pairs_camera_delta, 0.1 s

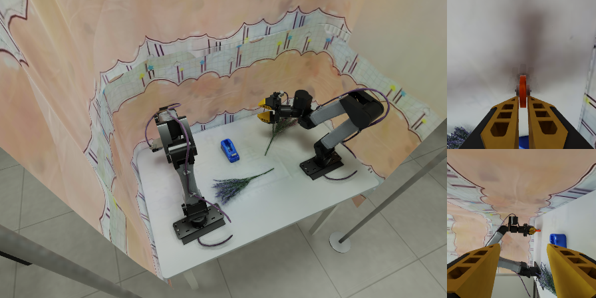R 168 -177 1142, -99 -6 11, 6 54 84, 65. L -216 21 1157, 0 60 80, -13 -79 60, 8. Camera 983, 0 -60 -80

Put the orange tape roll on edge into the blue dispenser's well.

R: grip=+1 | L: position x=+0 y=-6 z=-8 grip=-8
